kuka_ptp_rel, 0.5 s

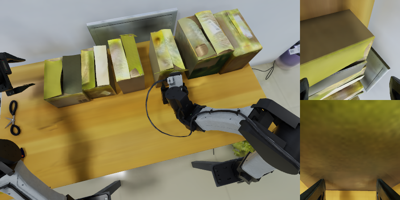R joints 36 108 42 32 31 17, 407 -128 48, 88 -1 -48, 0 -100 3, 54. L joints 22 136 140 -76 37 -70, 515 411 172, 45 -47 -76, 88 7 47, 90. Camera 120 26 709, 33 -8 -94, -22 -97 0

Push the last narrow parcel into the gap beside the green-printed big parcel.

R: PTP_REL {A1 0.01, A2 0.06, A3 0.01, A4 0.12, A5 -0.16, A6 0.03}
R: GRIP(53.4)
L: GRIP(90.3)
